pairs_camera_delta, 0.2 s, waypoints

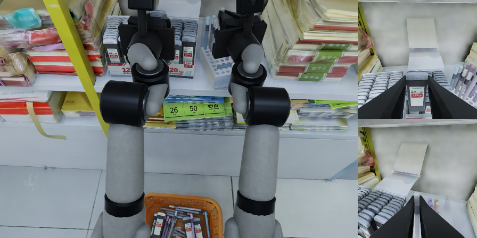R 96 -224 530, -26 -80 53, 96 -23 14, 7. L -46 -208 510, 14 -76 63, 99 12 -9, 32. Base. Camera 1078, 0 -56 -83

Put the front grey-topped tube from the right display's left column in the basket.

R: position x=+1 y=-1 z=-2 rotation rx=+0.0 ry=+0.0 rz=+0.0 grip=-4 | L: position x=-2 y=-3 z=-4 rotation rx=-0.1 ry=-0.2 rz=+0.0 grip=-6
